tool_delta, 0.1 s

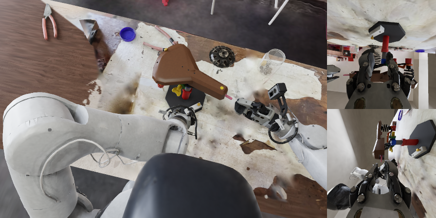R 264 652 247, -83 2 55, 2 100 0, 18. L 82 736 238, 27 76 59, -95 11 30, 30. Camera 868, 0 95 32, 100 0 0

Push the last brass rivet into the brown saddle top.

R500500500500500500501 L508480516498498503501
